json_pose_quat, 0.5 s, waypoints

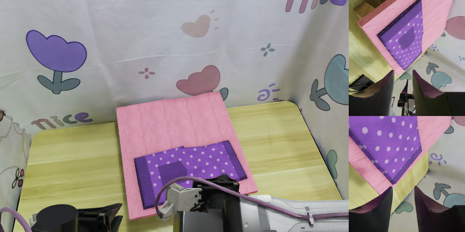R 153 -98 189, 76 -2 -65, 64 -17 75, 30. L 112 157 232, 67 -21 -71, 71 -9 70, 26. Camera -50 53 834, 54 -9 -84, -16 -99 0
{"right": {"position": [0.153, -0.098, 0.189], "rotation": [0.274, 0.698, 0.582, 0.314], "gripper": 0.030}, "left": {"position": [0.112, 0.157, 0.232], "rotation": [0.320, 0.710, 0.593, 0.204], "gripper": 0.026}}

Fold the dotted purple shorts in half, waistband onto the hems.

{"right": {"position": [0.176, 0.011, 0.193], "rotation": [0.111, 0.908, 0.323, 0.241], "gripper": 0.037}, "left": {"position": [0.139, 0.262, 0.258], "rotation": [0.052, 0.827, 0.482, 0.284]}}
